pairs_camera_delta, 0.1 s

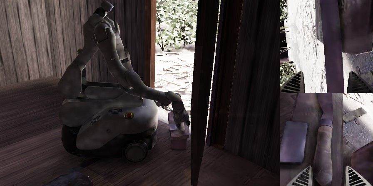R 311 238 1858, 26 57 78, 95 -28 -12, 56. L 297 116 2237, 91 37 19, -41 83 37, 80. Base. Camera 914, 0 -94 -34

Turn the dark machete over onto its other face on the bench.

R: position x=-2 y=-2 z=-4 rotation rx=-0.1 ry=+0.0 rz=+0.0 grip=+2 | L: position x=-8 y=+0 z=+4 grip=+1 | base forward=+0 left=+0 turn_left=+0.0
